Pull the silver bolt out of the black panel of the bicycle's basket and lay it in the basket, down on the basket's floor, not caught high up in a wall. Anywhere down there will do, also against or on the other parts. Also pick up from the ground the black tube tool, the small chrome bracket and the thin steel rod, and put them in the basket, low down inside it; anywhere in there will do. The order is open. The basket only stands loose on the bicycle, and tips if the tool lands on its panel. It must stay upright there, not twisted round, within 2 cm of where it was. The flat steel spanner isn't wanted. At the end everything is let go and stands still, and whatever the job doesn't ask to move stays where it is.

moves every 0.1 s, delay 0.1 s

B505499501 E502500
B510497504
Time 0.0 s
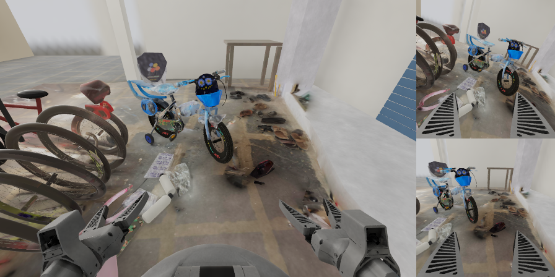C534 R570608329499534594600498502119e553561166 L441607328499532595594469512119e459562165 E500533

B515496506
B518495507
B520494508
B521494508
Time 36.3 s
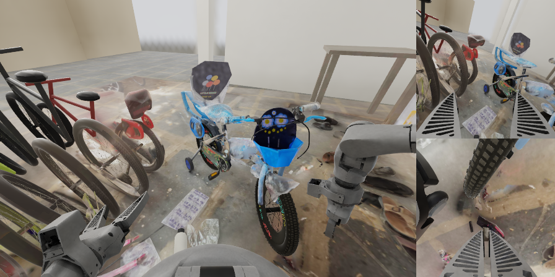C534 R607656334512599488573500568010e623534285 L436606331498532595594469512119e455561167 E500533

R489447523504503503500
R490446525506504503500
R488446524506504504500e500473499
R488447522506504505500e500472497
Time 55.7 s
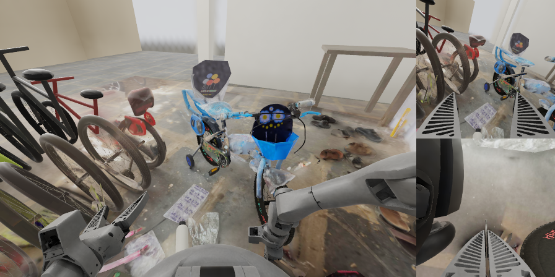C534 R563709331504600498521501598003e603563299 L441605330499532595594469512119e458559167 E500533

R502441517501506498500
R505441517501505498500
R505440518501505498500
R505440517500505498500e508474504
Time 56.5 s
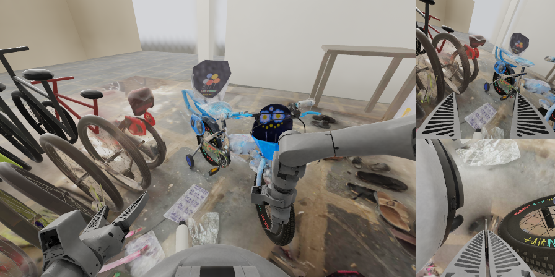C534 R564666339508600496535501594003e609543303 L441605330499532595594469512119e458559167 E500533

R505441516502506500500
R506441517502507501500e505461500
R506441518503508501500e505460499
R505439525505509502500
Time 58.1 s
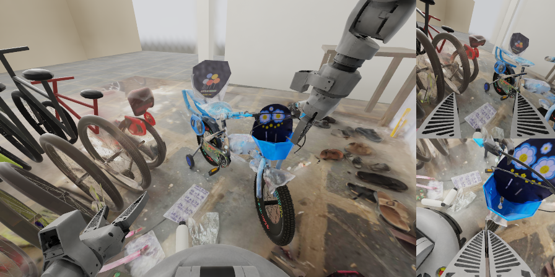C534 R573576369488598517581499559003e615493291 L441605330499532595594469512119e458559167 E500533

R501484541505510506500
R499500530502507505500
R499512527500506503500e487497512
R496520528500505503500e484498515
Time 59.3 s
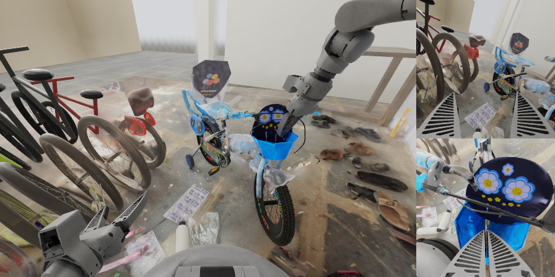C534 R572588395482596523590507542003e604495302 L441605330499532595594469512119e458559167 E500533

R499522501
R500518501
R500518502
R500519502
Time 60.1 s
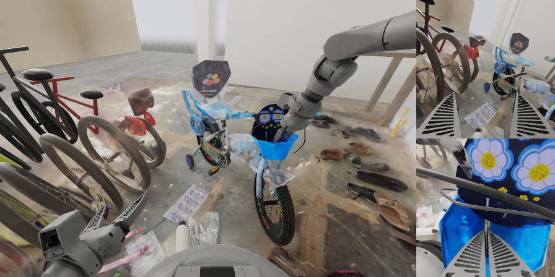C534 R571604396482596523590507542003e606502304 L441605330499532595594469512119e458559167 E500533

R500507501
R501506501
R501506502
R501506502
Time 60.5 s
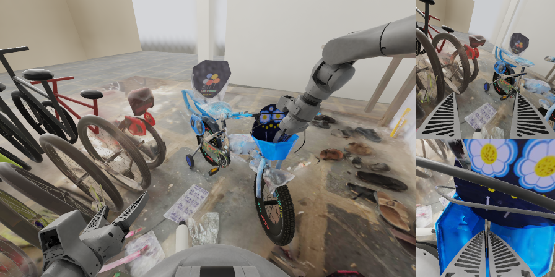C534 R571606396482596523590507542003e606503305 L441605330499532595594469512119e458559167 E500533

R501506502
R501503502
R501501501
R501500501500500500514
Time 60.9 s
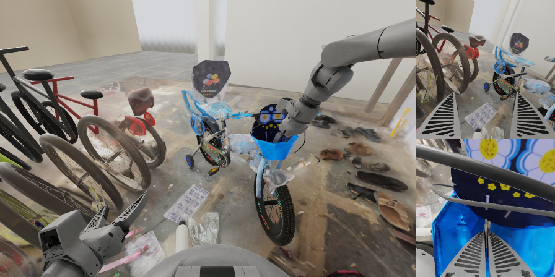C534 R571608396482596523590507542003e606504305 L441605330499532595594469512119e458559167 E500533

R501500502500501501511
R501500501500500500505
hold
hold
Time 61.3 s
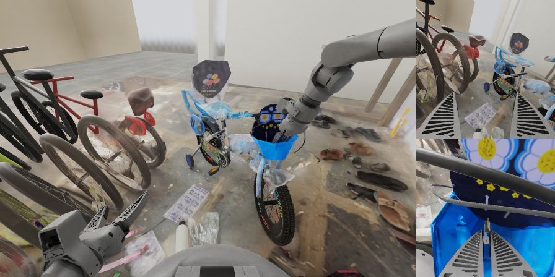C534 R571608397482596523590507542014e606504305 L441605330499532595594469512119e458559167 E500533

hold
hold
hold
hold
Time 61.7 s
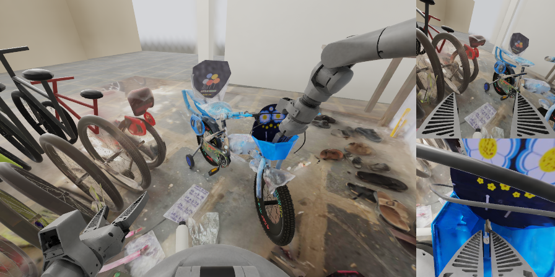C534 R571609396482596523590507542013e606504305 L441605330499532595594469512119e458559167 E500533

hold
R501488501
R501476500
R502465499
R502460499
R501458499
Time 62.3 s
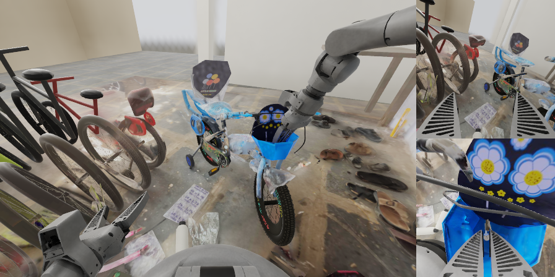C534 R572599396482596523590507542013e605500304 L441605330499532595594469512119e458559167 E500533

R501458498
R506458490501499500500
R512458482502498499500
R523467468502496497500
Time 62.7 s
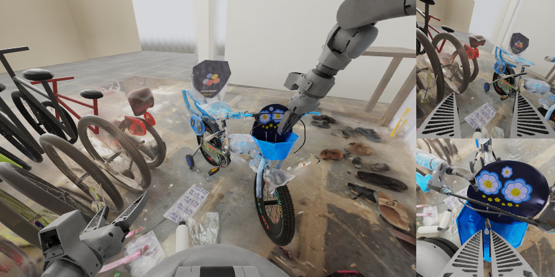C534 R574583394482596523590506544013e605493300 L441605330499532595594469512119e458559167 E500533

R531474460502494496500
R531495456500493496500
R528513456498493496500
R520535461495494496510e517503478
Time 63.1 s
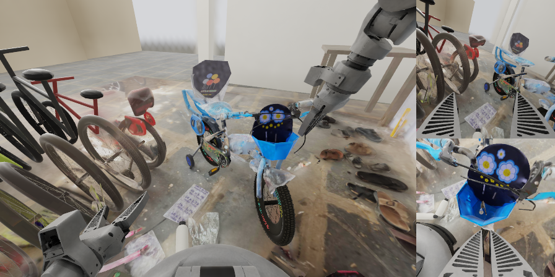C534 R586579378487597522586500551013e615488287 L441605330499532595594469512119e458559167 E500533

R513548468494495496510e510507490
R510553474494495496512
R511558473493495496508
R511561471493495495510
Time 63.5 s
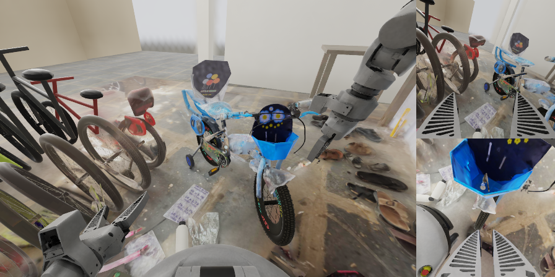C534 R593598365492599513582499557027e620492283 L441605330499532595594469512119e458559167 E500533

R511561471493496495507
R511561471493496496510
R512562470493496496507e506533507
R511562469493496496510e507537506
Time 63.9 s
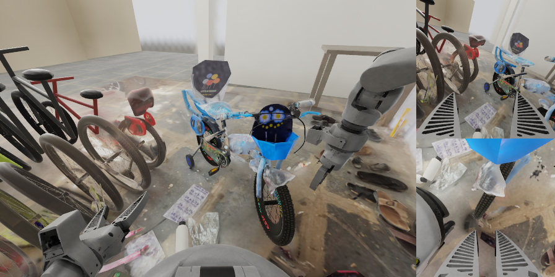C534 R599621355499600505578498562039e621500286 L441605330499532595594469512119e458559167 E500533

R511564465493497496508
R511564465494497497510
R509562468496496498507
R509562468497497499500e508538493
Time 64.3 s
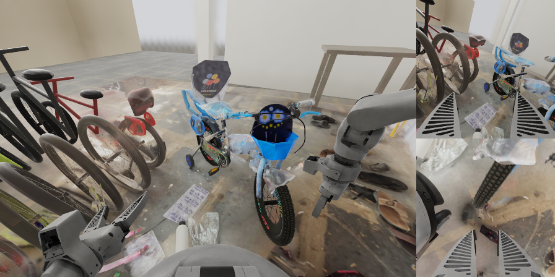C534 R604645344504600497575498566051e624513287 L441605330499532595594469512119e458559167 E500533

R508562467498497500500e509541490
R507564463498498502500
R506563464500498503500
R507562466501498503500
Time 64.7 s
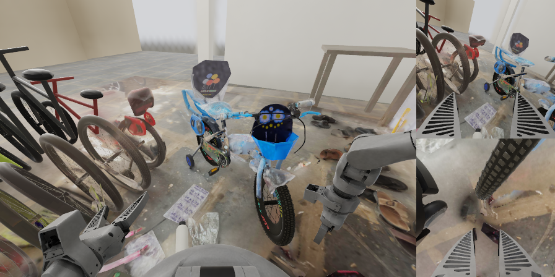C534 R607669333504600497571499570052e626526284 L441605330499532595594469512119e458559167 E500533

R506561466502499504500
R507561465503499504500e506535476
R509560463503499504500e505535476
R510555461502499504500
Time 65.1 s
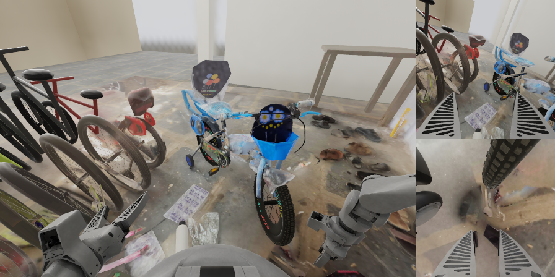C534 R610689324500600501569499572052e629536278 L441605330499532595594469512119e458559167 E500533

R510549466502499504500
R510544471503499504500
R510543470503498503500
R511542470503498503500
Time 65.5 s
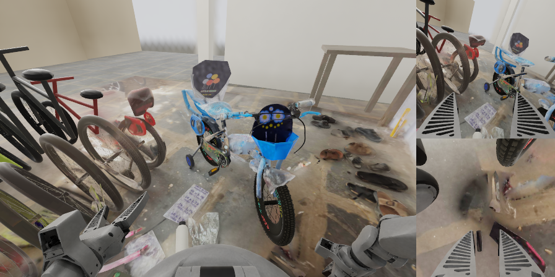C534 R614711311494600506567500574052e629548272 L441605330499532595594469512119e458559167 E500533

R511542469503498504500
R512542468502498504500
R511541466502497503500
R508533471502498503500e491532482
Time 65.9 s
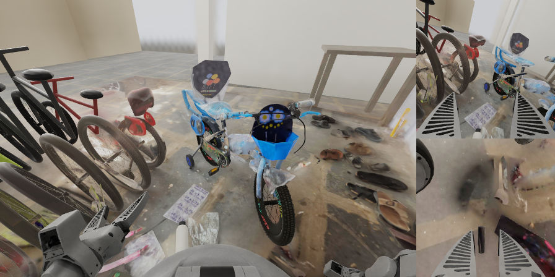C534 R619726302489599511565499576052e626559268 L441605330499532595594469512119e458559167 E500533

R506526475e492527482
R505515481
R501506488
R498501499
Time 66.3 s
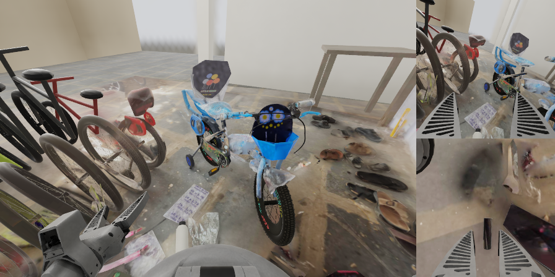C534 R622735294487598511564500577052e624567263 L441605330499532595594469512119e458559167 E500533

R498500501
R498500501
R498500502
hold
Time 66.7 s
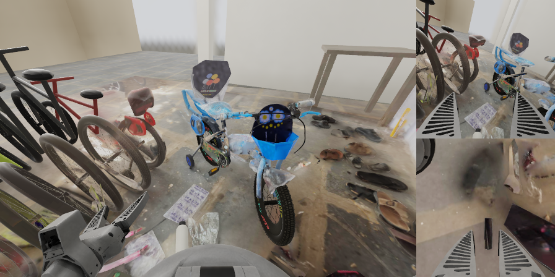C534 R621735294487598511564500577052e624568263 L441605330499532595594469512119e458559167 E500533

hold
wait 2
R501506500
R502512499500501500500
R502516497500502501500
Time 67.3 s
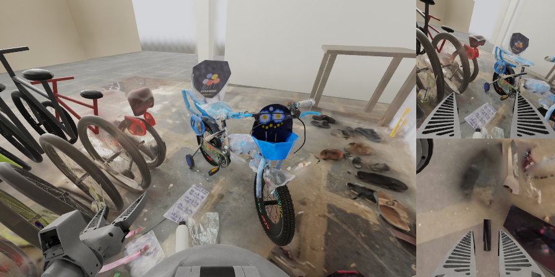C534 R622736295487598512564499577052e623569263 L441605330499532595594469512119e458559167 E500533

R501517495500502501500
R501516494
R500514495
R499510497
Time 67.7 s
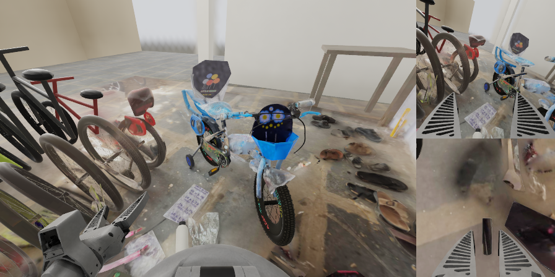C534 R622742295486598513566499575052e619576261 L441605330499532595594469512119e458559167 E500533

R499507497
R500504498499501500495
R500502499499501500495
R501500500500501500490
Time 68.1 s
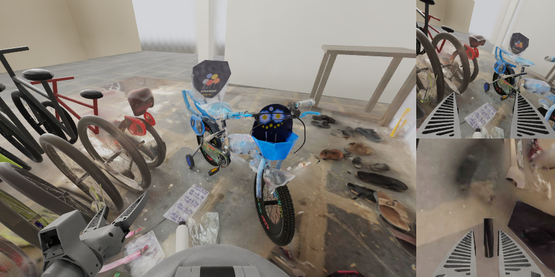C534 R622744294486598513566500575049e617579260 L441605330499532595594469512119e458559167 E500533

R502500499500500499490
R502500499500500499490
R503500499499500499490
R503500499499500500490
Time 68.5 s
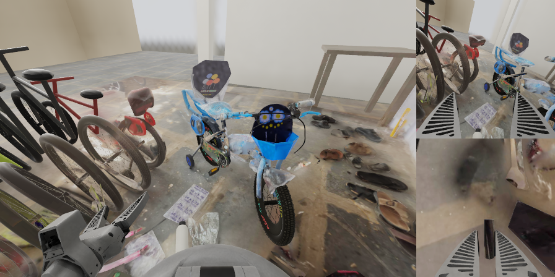C534 R621744294486598513566500575032e617579260 L441605330499532595594469512119e458559167 E500533

R501500499500500500490
R499500500500500500490
R498500500500500500490
R499500500500500500495
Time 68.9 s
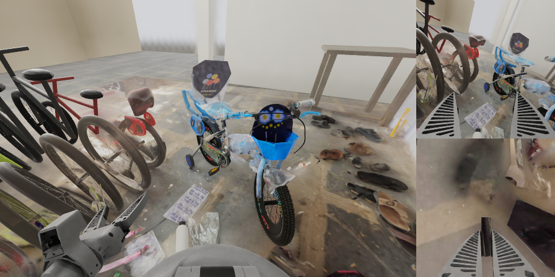C534 R622744294487598512566500575021e617579260 L441605330499532595594469512119e458559167 E500533

R501500500500500500495
R501500500500500500495
R500500500500500500505
hold
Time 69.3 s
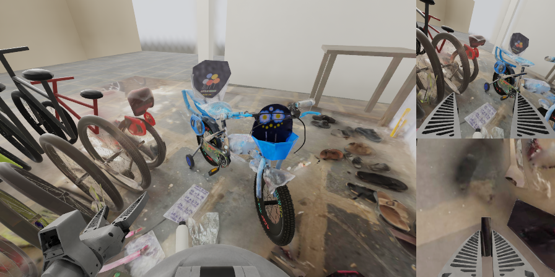C534 R622744294487598512566500575020e617579260 L441605330499532595594469512119e458559167 E500533

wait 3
R500491500
R500482500
R502472507499501499500
R501467512499501498500
